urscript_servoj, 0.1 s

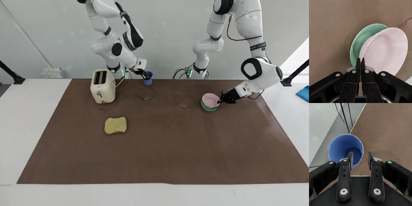R joints 30 -20 5 -150 42 124 -105, 257 -81 111, -32 44 -84, 89 45 -10, 34. L joints 9 1 0 -128 -25 114 44, 465 420 73, -15 -43 -89, -27 -85 45, 3. Camera 993 -35 790, -59 1 -81, 0 100 1
servoj([0.5243, -0.3487, 0.0839, -2.6208, 0.7277, 2.1562, -1.8346]) # right
rq_move(156) # right
servoj([0.1493, 0.0201, 0.0030, -2.2413, -0.4329, 1.9827, 0.7607]) # left
rq_move(245) # left

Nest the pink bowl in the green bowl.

servoj([0.5590, -0.2872, 0.0995, -2.6315, 0.7988, 2.2250, -1.8695]) # right
rq_move(155) # right
servoj([0.1486, 0.0638, 0.0012, -2.2354, -0.4452, 2.0159, 0.7910]) # left
rq_move(254) # left
